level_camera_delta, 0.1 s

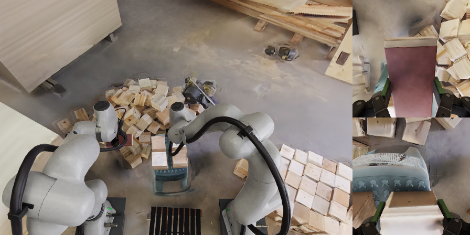R 31 1202 622, 2 100 -1, 99 -2 10, 89. L -310 1080 538, 0 100 0, -11 0 99, 71. Camera 1244, 2 84 54, 100 -2 0

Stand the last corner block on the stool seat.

R500500500500500500464 L500500500500500500460
